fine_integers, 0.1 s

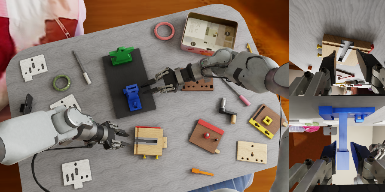R 514 -47 103, 0 97 -26, -100 0 0, 25. L 353 56 84, -15 -60 -79, 99 -7 -14, 30. Camera 106 63 1254, 31 -9 -95, -26 -97 0
51393,-4683,10265,-13993,14016,10708,2452,35324,5609,8367,19220,18732,-7946,3006

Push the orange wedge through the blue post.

51411,-4654,10289,-13999,14000,10726,2466,33293,3911,8445,19584,18206,-8111,3000
